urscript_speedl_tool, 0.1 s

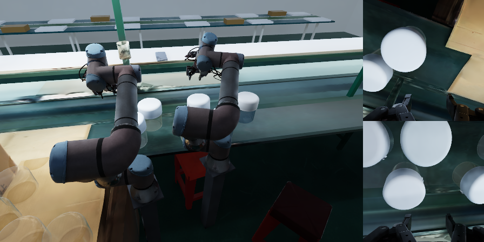R 85 561 1171, -19 89 41, -98 -12 -18, 60. L -402 562 967, -15 90 40, -88 7 -48, 60. Camera 969, 0 61 79, 100 0 0

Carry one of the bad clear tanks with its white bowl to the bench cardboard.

speedl(in_tool([0.035, 0.044, 0.020, -0.03, 0.05, 0.32]), a=5) # right
rq_move(82) # right
speedl(in_tool([-0.003, -0.004, 0.030, 0.05, 0.12, -0.12]), a=5) # left
rq_move(79) # left
